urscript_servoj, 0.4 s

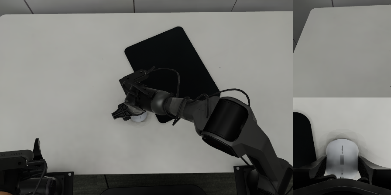R joints 57 127 -82 -8 43 39, 253 50 19, 14 6 -99, -40 92 -1, 59. L joints -1 0 -29 7 65 0, 99 333 271, 86 12 -50, 7 -99 -11, 100. Camera -11 24 943, 31 -1 -95, -4 -100 0
servoj([0.9971, 2.2243, -1.4374, -0.1358, 0.7508, 0.6800]) # right
rq_move(103) # right
servoj([-0.0093, -0.0064, -0.5107, 0.1273, 1.1391, 0.0004]) # left
rq_move(0) # left

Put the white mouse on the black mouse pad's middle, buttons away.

servoj([0.9521, 2.1362, -1.4612, -0.1151, 0.8570, 0.6118]) # right
rq_move(120) # right
